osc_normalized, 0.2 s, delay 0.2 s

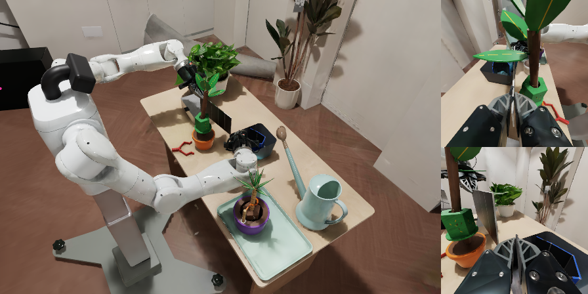R 582 -56 153, 38 89 -25, 92 -40 0, 0. L 516 174 224, 19 -82 -54, -97 -23 1, 3. Camera 83 -829 1082, 31 59 -74, 89 -46 0

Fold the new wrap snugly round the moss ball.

[0.000, 0.000, 0.000, 0.000, 0.000, 0.000, 1.00, 0.000, 0.001, 0.003, 0.003, 0.006, -0.006, 1.00]
